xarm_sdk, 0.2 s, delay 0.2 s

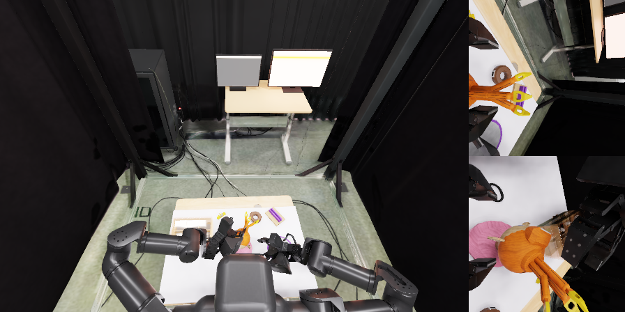R 305 -108 158, 31 77 -56, 92 -38 -1, 73. L 401 -17 234, 70 -58 -43, -64 -77 0, 75. Camera -42 38 1211, 68 -4 -73, -3 -100 2
right.set_servo_cartesian([305.4, -107.9, 157.7, -178.9, -56.0, 66.6])
right.set_gripper_position(595)
left.set_servo_cartesian([401.4, -17.2, 234.5, -179.6, -64.8, -40.2])
left.set_gripper_position(609)

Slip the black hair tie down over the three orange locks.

right.set_servo_cartesian([288.1, -88.0, 144.4, -178.5, -54.2, 65.5])
right.set_gripper_position(601)
left.set_servo_cartesian([401.6, -13.2, 237.4, -179.6, -64.7, -40.4])
left.set_gripper_position(612)
